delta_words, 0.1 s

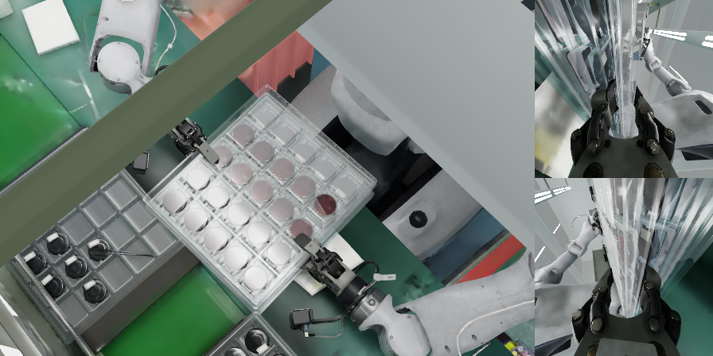R -105 1058 413, 70 33 -64, -24 94 23, 43. L 61 1062 254, -72 2 70, -1 -100 1, 23. Camera 1150, 0 94 34, 100 0 0

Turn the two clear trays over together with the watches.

R left 10 away 6 tipaway 1 cw 1 tipleft 1 open 1 L near 1 tipaway 0 close 23
